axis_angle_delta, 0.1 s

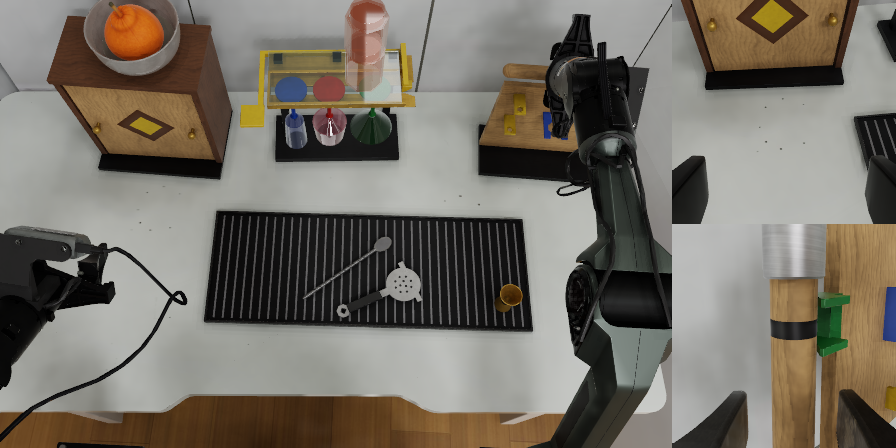R 557 -370 249, 63 -17 -76, -76 7 -65, 38. L 275 303 258, 81 -11 -57, -14 -99 -1, 69. Camera -2 -38 1001, 39 0 -92, 0 -100 0

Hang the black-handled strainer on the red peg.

right position: -1.8 2.3 0.9; rotation: -0.46 0.33 0.82 8.4; gripper: 3.9
left position: 0.0 0.0 0.0; rotation: 0.99 0.11 -0.12 0.1; gripper: 7.0
